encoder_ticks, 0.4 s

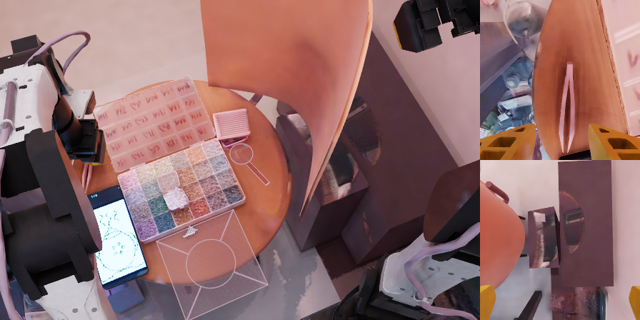R joints -41 91 109 -88 -17 -35, 275 -353 301, 45 1 -89, -3 -100 -3, 94. L joints -2 127 100 -63 0 19, 423 164 35, 0 0 -100, -37 -93 0, 37. Camera -24 55 785, 41 -17 -90, -39 -92 0
1584,3080,3288,1051,1852,1645,94,2023,3491,3183,1328,2052,2270,37

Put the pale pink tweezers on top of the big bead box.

1584,3080,3288,1051,1852,1645,94,2018,3503,3165,1349,2051,2281,36
